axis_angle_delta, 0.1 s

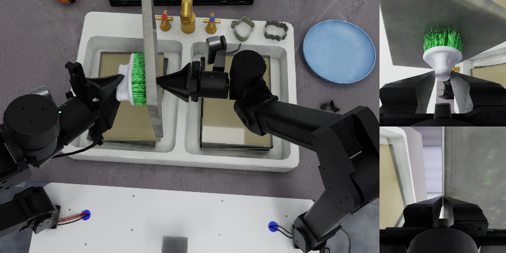R 284 50 194, 1 100 -1, 1 1 100, 2. L 230 109 286, 78 -53 -34, -42 -4 -91, 23. Camera -14 -32 816, 31 2 -95, 7 -100 1

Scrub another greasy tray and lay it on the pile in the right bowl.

right position: 0.3 0.0 -0.1; rotation: -0.20 0.37 -0.91 1.2; gripper: 0.0
left position: -5.4 -1.0 0.3; rotation: -0.61 -0.38 -0.69 1.4; gripper: 0.0
